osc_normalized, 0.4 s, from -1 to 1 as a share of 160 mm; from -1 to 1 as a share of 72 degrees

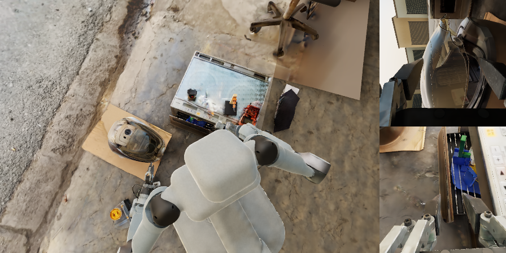R 249 -202 209, 51 40 -77, 62 -79 0, 31. L 242 246 183, 77 -62 -16, -14 8 -99, 71. Camera 23 89 1531, 23 -13 -96, -49 -87 0

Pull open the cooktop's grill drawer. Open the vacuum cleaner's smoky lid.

[0.000, 0.000, 0.000, 0.000, 0.000, 0.000, 0.41, 0.012, -0.020, -0.018, 0.007, -0.023, -0.007, -0.38]
